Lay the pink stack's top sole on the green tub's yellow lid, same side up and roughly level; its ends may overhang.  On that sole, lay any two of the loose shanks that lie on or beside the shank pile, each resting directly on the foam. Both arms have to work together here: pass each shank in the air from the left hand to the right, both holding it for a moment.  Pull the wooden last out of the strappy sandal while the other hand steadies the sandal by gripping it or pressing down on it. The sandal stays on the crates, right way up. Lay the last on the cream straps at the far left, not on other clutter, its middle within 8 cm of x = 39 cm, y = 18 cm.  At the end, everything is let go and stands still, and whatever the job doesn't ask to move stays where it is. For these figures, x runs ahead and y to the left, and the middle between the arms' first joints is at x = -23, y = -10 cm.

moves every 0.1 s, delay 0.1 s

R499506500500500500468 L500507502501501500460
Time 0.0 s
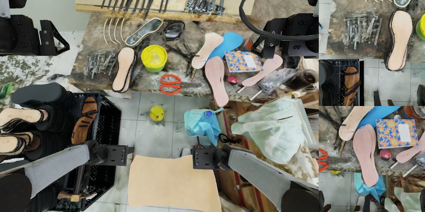C574 R565566306501588547600500498098 L424567310502586550600499498098

R499511501500499500468 L501514503502501500460
R497527501499498500483 L502532508505503499460
R495536502500496499500 L503543512509505499461
R493549504501494499500 L504555519514508499471
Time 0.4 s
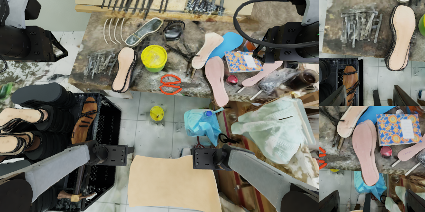C574 R565575305500590543600501498066 L425579310504587548600497497030

R492555508502493498500 L504558527518509499490
R492559512503492498500 L503559533521510499500
R492560515504491498500 L502556538523510500500
R493554517506491498500 L501552540524510500500
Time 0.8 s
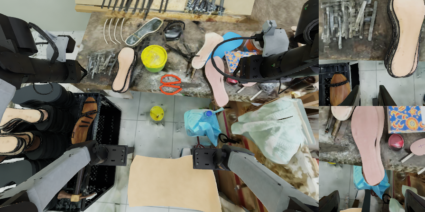C574 R562598304497593537600502504066 L427607312510584553599495489020

R493549517507492498500 L501549541525510500500
R493536517507493498500 L500540540524510500500
R494529516507493498500 L500533537522509500500
R496519515506494499500 L500516534520507501500
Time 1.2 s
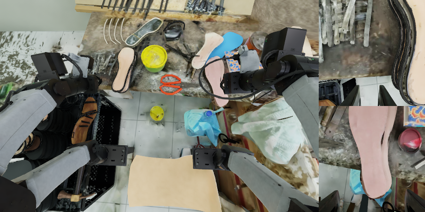C574 R561614306496592538600500510066 L428629318516577561598494481020

R496516511504495499500 L500506530518506501500
R496511509503496500500 L499498523515505501500
R495509506502497500500 L499498517512504501500
R496507504501497500500 L499498511508503500500
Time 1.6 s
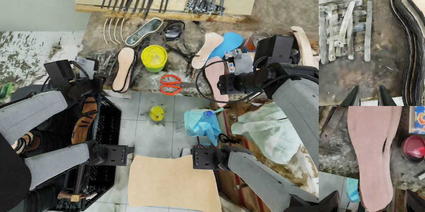C574 R561618308496591540599499511066 L428633324518571568597497478020

R496506502 L500499508506502500500
R496504501 L500498505504502500500
R496504500 L500499503503502500500
R496503499
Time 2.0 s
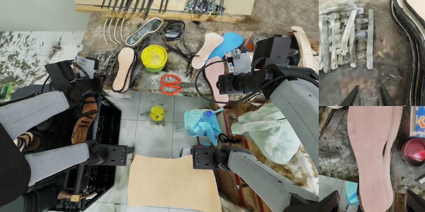C574 R560618309496591542599498512066 L428633326518567572597499477020

R496504498
R497503498
R497502499
hold
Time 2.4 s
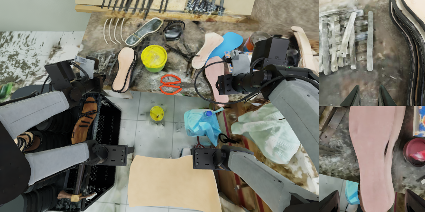C574 R560619309496591541599498513066 L428633326519567572597499476020

hold
hold
hold
hold
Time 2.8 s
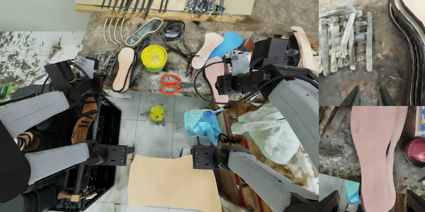C574 R559619309495591541599499514066 L428633326520566572597499475020

R500504501497500500493
R501508502495500499493
R501516505489500498500
R502519508486501496500
R504519510485501494500
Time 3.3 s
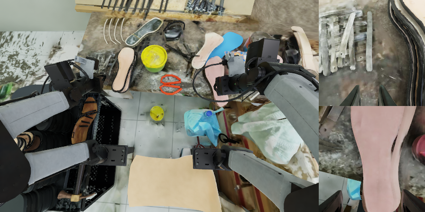C574 R558626309494595531599501516060 L428633326520566572597499475020

R505519509485502493500
R506518506487503494500
R506517505489503494500
R506514503493503495500
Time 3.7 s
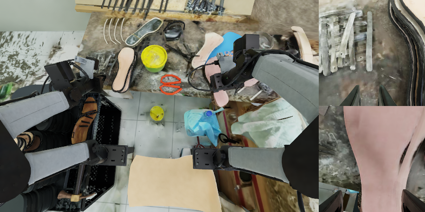C574 R558634312498599517598499517060 L428633326520566572597499475020

R506511503496503496500
R506507503498503497500
R506505505500503497500
R505503504500503498500
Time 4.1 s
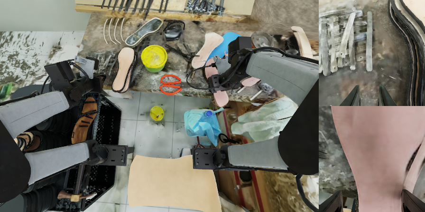C574 R558638312499599512599498517060 L428633326520566572597499475020

R505502504501503498500
R505502503500503498500
R505502503500502498500
R504502502500502498500
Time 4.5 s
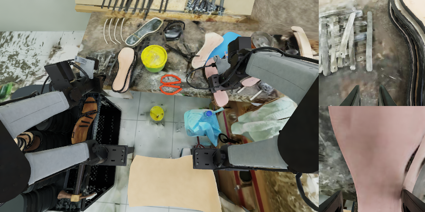C574 R558638313500599513599498517060 L428633326520566572597499475020

R504501502500502498500
R504500501
R503500500
R503500500
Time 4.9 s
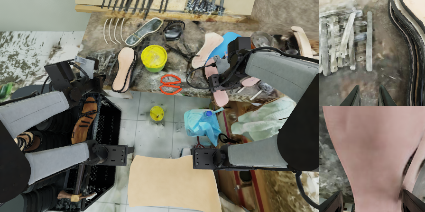C574 R559638313501599513599497516060 L428633326520566572597499475020

R502500500
hold
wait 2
L502504505
L503507511
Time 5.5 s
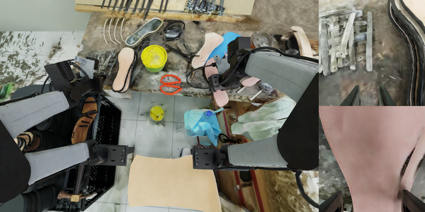C574 R559638313502599513599496515060 L428633326520566572597499475020

L505512519
L505509526
L505502531505500501500
L502494531507499501500
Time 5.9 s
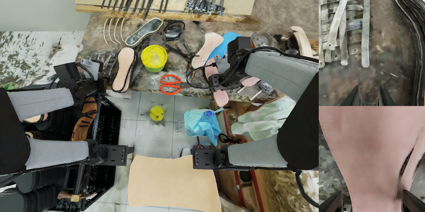C574 R559638313502599513599496515060 L430642328521571568597496475020

L501492528508499501500
R500501500 L501495522507499501500
L502497519506500501500
L502497517505500501500
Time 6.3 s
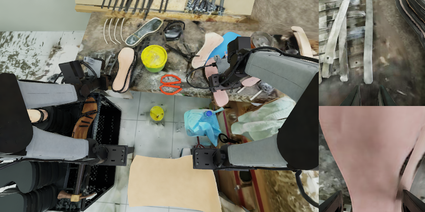C574 R559638313502599513599496515060 L429643332520569569597497475020

R499502500 L502496517505500501500
R499502499 L502496514504500500500
R499503499 L502499512
R500503499 L503502510
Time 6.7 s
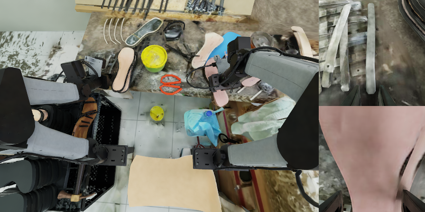C574 R559638313502599513599496515060 L429644335520567572597498475020

R499503499 L503502509
R499503499 L503502506
R499503499 L503502503
R500503499 L503502503
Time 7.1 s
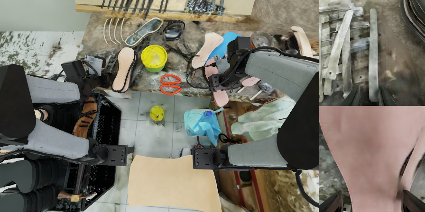C574 R559639313502599513599496515060 L429644336519565573597499475020

R500503499 L504502502
R500503499 L504502502
R500503499 L503502502
R500502499 L502502501
R500502499 L501502499
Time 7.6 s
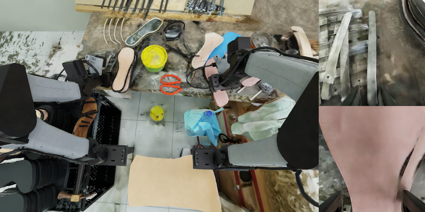C574 R559639313502599513599496515060 L430644337520565573597499475020

R500502499 L501502498
R500502499 L501502498
R500502499 L501502498
R500502499 L501502498
R500502499 L500502498
R500502499 L500502498
R500502499 L500502498
R500502499 L500502498
R500502499 L500502498
R500502499 L500502498
R500502499 L500502498
R500502499500500500481 L500502498499500500486
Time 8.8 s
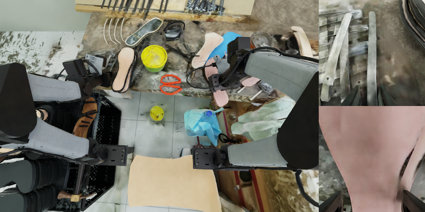C574 R559639313502599513599496515060 L430644337519565573597499475020

R500502499500500500481 L500502498499500500486
R497502498499500501490 L501502498499500500495
R495502497 L501502498
R495502497 L501502498
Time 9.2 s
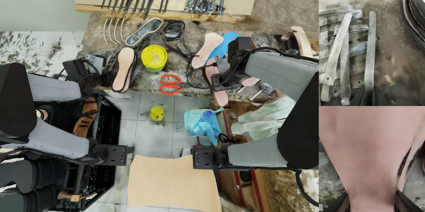C574 R561639314505599514599493514044 L430644337519566573597499475009

R495502497 L500502498
R495502497499499502506 L500502498
R495502497 L501502498
R495497497 L500497498
R495492497 L500492498
R495489497 L500489499
R495487498 L500486500
R495487499 L499487502
R496488499 L498487505
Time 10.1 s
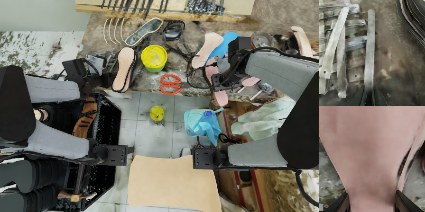C574 R561639314504599514599494514044 L430644335520568570597497475009

R496488499 L498487507504500501500
R496488499 L498487508504500501500
R496488499 L498487508505500501500
R496488499 L498487508505500501500
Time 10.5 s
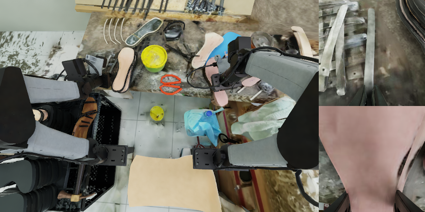C574 R560638313504599513599495514044 L431644335520569569597497475009

R497489500 L498488508505500501500
R499490502 L498488508505500501500
R501492505 L498488509505500501500
R502495506 L498489509505500501500
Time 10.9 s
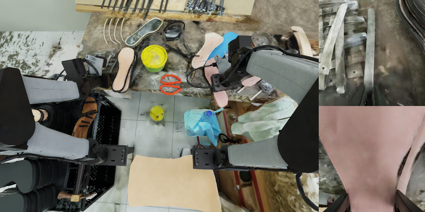C574 R559636312502599512599497515044 L431643334520569569597497475009

R502497505 L498490509505500501500
R502499503 L498492507505500501500
R502499503 L499493506504500501500
R502499502 L499495505503500501500
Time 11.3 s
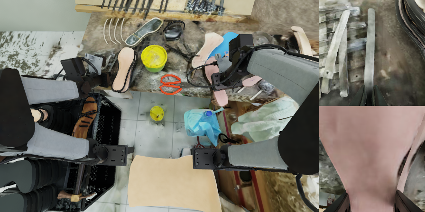C574 R559636313502599512599496515044 L430642336520568571597498475009

R501500502 L499497503
L500498502
hold
hold
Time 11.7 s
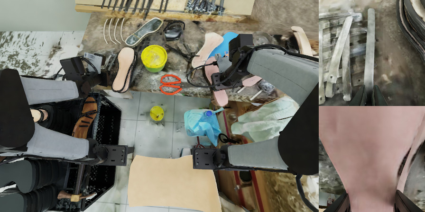C574 R559636313502599512599496515044 L430641337519567572597499475009

hold
R500495501 L501494498
R500491501 L501488496
R498478501 L503472490
R497468500 L504462484
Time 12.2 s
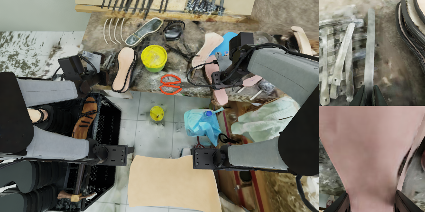C574 R559633315502599515599496515044 L430636337519564574597500476009

R491464500498499500500 L508462480496503499500
R487466499496498501500 L511469478494506499500
R476478500494495501500 L515490477491511498500
R469488501493493500500 L520504476489515498500
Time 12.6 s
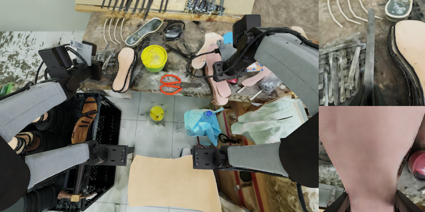C574 R555620319502598519598495519044 L431618335520560577596503473009

R462499504493490500500 L523512478490519498500
R462507507492490499500 L524510480492521499500
R469510506492492499500 L522506484495520499500
R470509508493492499500 L523504486496521499500
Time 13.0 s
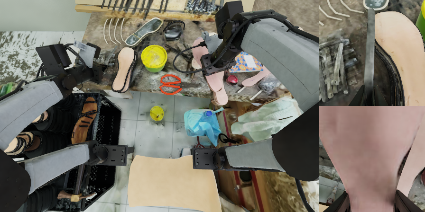C574 R543617323499598518595495531044 L436620331530564570592501460009

R468507510494492498500 L524504485496522498500
R470507510494492498500 L523505486496521498500
R468509510494491498500 L525507485495522498500
R469510510494491498500 L526510483494523498500
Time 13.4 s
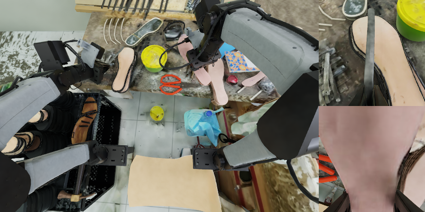C574 R529616329498598517590495542044 L441617330542564564582504443009

R472510508494491498500 L525510483494521497500
R470510509494490498500 L525509482494522497500
R469510510494489497500 L525509482494522497500
R471510509494490497500 L524508483494521497500
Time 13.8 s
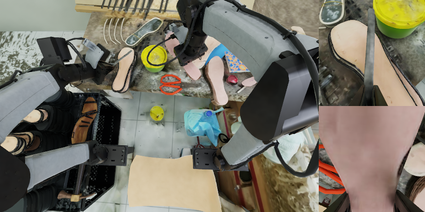C574 R518615334496599517586494551044 L447617328553565555570504429009

R469511509493489497500 L525508481493522497500
R469512509493488496500 L526508480493524497500
R475513506493489496500 L524508480493521496500
R475517505492490496500 L525508478493523496500
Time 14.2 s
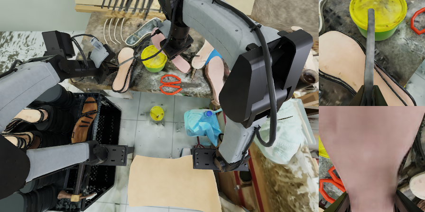C574 R507614340495598517580494560044 L452616327560566546557505418009

R477519503492490496500 L527507476493524496500
R485519501492493496500 L523506479493520496500
R488525498492494496500 L522506479492519496500
R492528496491496496500 L519506478492518496500
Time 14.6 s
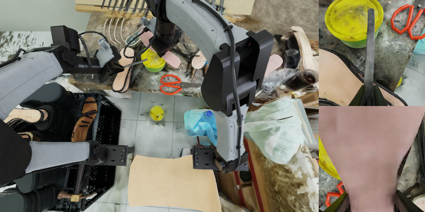C574 R498615343495599515574493567044 L458616324567566532538506408009

R491530499492497496500 L520506479492518496500
R493528498493497496500 L517507479492515495500
R495527496493498497500 L515506480491513495500
R498525496493498497500 L513506481491511495500
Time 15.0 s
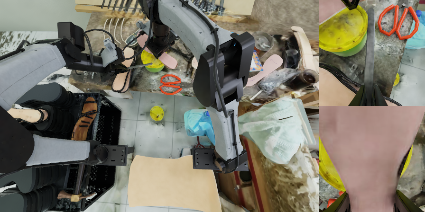C574 R495619345496599513572494569044 L461616323570567524526507404009

R499524497494499497500 L513505482491510495500
R499525497494499497500 L513505482491510495500
R499525496494499497500 L513505482491509495500
R498524497494499497500 L512505483491509495500
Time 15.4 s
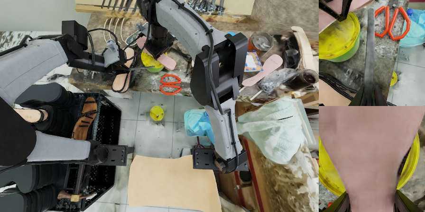C574 R493622345496599512572494569044 L464616322572567517516507402009

R498524497494499498500 L512505483491508495500
R499522497495500498500 L510505484490506495500
R501520495494500497500 L508505485490504495500
R502519495495500497500 L506505485490503495500
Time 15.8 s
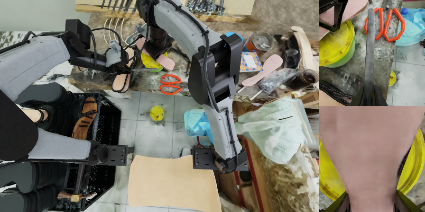C574 R493624346496599512572495570044 L465615321572568513511507401009

R502518494495500498500 L506505486490502495500
R503519494494500497500 L506506486491502495500
R503519493494500497500 L506506487491502495500
R503517493494500497500 L505505488492502496500
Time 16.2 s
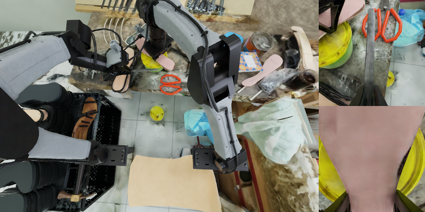C574 R492625345497599510571495570044 L466616320574567511510504401009

R502511495496500498500 L503503491494501497500
R501504497 L502500494496501498500
R501504497 L501499497
R501503497
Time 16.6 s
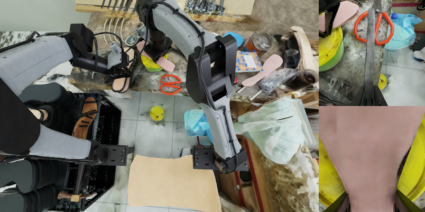C574 R493627345498600508571495570044 L467617317576565506509498400009

R501503497
R501503497 L499500502
R501503497
R501503498
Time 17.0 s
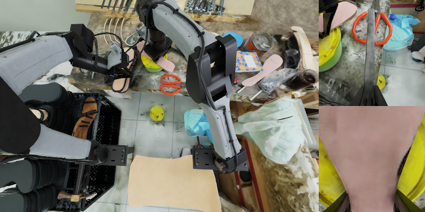C574 R493627345498600508571495570044 L467617317576565505509498400009

R501503498
R501503498
R501503498
R501503498
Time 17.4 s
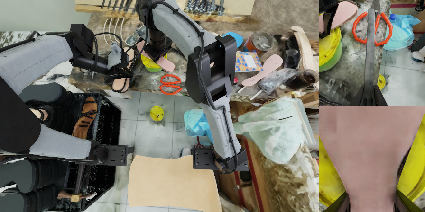C574 R493627345498600508571496570044 L467617317576565505509498400009

R501503498
R501503498
R501503498
R501503498
R501503498
R501503498
R501503498499500500514
R501503498499500500514
R501503498499500500509
R498503496
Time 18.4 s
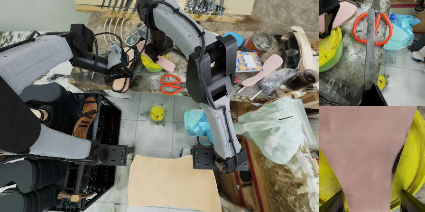C574 R494627346500600509572494569057 L467617317576565505509498400009

R498503496
R498503496
R498496496499499502500
R498489496500499502500
R498473495502498504500
R498457494504498505500
R498453490506493509500
R497449493510489514500
R496447493515482521500
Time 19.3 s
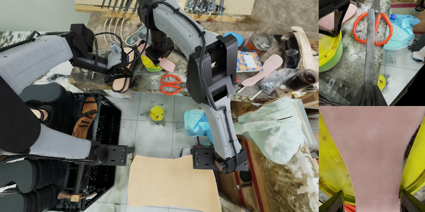C574 R495627340501600502570498571057 L467617318576565506509498400009

R492446499519476528500
R491450501521472532500
R491453505522470535500
R489456504522468535500
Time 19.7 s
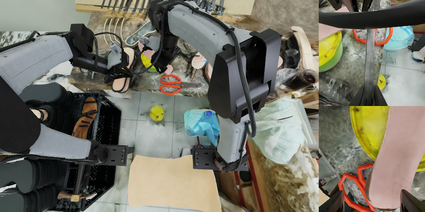C574 R498622329480598500551511585057 L467617318576565506509498400009

R487456502523467536500
R486454500523467536500
R487454496523466535500
R488454499522470532500
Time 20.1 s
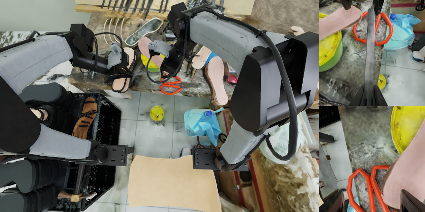C574 R499620323454589494523518596057 L467617318576565506509498400009

R490455500522474529500
R490457502520479525500
R492459502519484521500
R493461505517488517500
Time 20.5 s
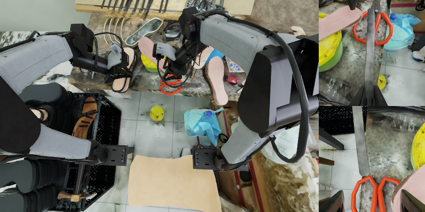C574 R498618320439579489500514599057 L467617318576565506509498400009

R495463505515492514500
R496464507514494512500
R497466507513496511500
R498467508512498509500
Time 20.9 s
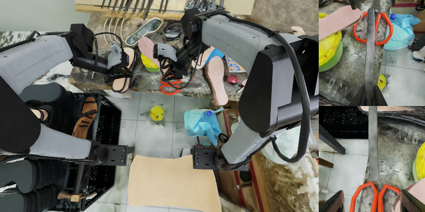C574 R497616319435575487492511599057 L467617318576565506509498400009

R498468509512499508500
R498468509511499508500
R498468509511499508500
R499471509510500507500
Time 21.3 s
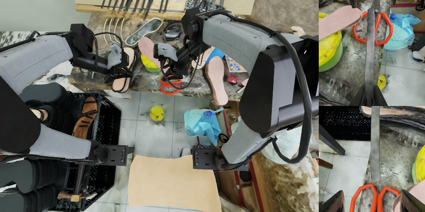C574 R497615319434574487491509599057 L467617318576565506509498400009

R498477508508500505500
R498486507506500503500
R498495506503500501500
R499499504
